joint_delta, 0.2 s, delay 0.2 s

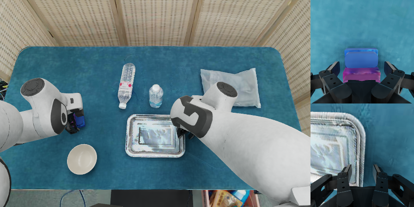R joints 28 20 -13 -136 34 139 -67, 419 -96 31, -26 23 -94, 12 -96 -27, 42. L joints 17 17 2 -144 -2 160 43, 433 397 25, -2 -1 -100, -93 -38 2, 85. Camera 226 14 867, 36 4 -93, 11 -99 0

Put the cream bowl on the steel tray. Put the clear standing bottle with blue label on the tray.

R514400488546390404632530 L494350515465498341459461
